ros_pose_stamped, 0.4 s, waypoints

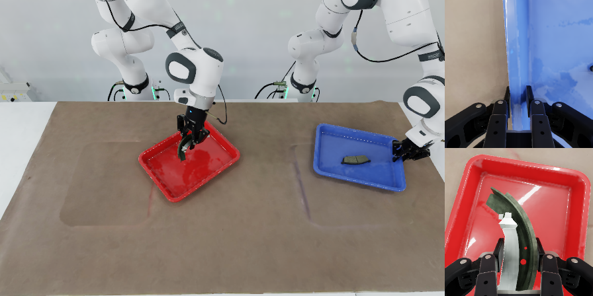R 447 -132 96, 35 -28 -89, -65 -76 -1, 41. L 483 693 31, -2 -3 -100, -33 -94 4, 22. Camera 1044 -39 897, -58 4 -81, 3 100 2
right_pose: {position: {x: 0.4469, y: -0.1324, z: 0.0958}, orientation: {x: 0.913, y: -0.337, z: 0.218, w: 0.076}}
right_gripper: {position: 0.0411}
left_pose: {position: {x: 0.4831, y: 0.6929, z: 0.0312}, orientation: {x: 0.986, y: -0.168, z: -0.007, w: 0.017}}
left_gripper: {position: 0.0217}

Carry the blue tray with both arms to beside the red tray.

right_pose: {position: {x: 0.4481, y: -0.1296, z: 0.0948}, orientation: {x: 0.913, y: -0.336, z: 0.216, w: 0.078}}
right_gripper: {position: 0.0009}
left_pose: {position: {x: 0.3946, y: 0.6851, z: 0.0354}, orientation: {x: 0.994, y: -0.108, z: -0.001, w: 0.002}}
left_gripper: {position: 0.0003}
